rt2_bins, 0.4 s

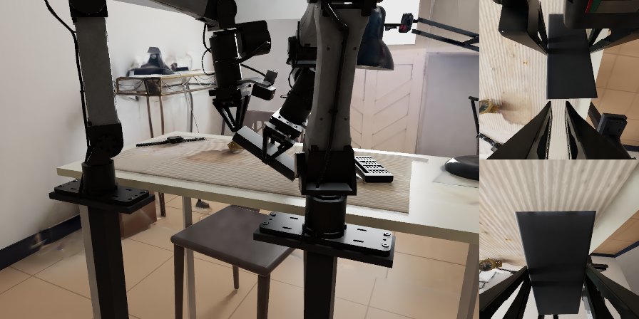R 199 -71 72, 0 47 -89, -99 -10 -5, 71. L 206 16 126, 6 -14 -99, -99 -9 -5, 22. Camera -556 -332 279, 88 39 -27, 41 -91 0

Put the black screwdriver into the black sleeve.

0 128 128 128 128 128 128 177 128 129 132 128 128 128 202
